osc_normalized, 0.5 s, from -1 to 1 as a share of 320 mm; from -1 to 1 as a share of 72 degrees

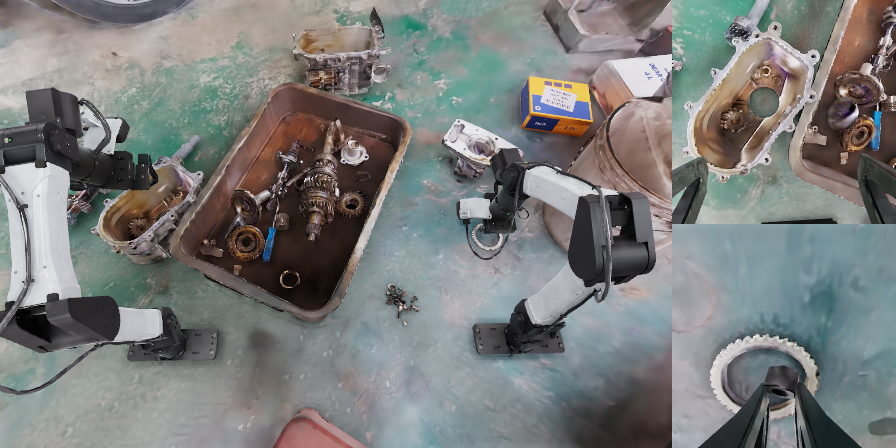R 282 -380 38, 2 0 -100, 100 -8 2, 19. L 272 432 302, 42 -3 -91, -3 -100 2, 98. Camera -170 23 928, 47 0 -88, -2 -100 0

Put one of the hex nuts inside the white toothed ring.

[0.006, 0.001, 0.014, 0.001, -0.012, 0.000, 0.31, -0.121, -0.321, -0.097, -0.008, 0.059, -0.036, -0.64]
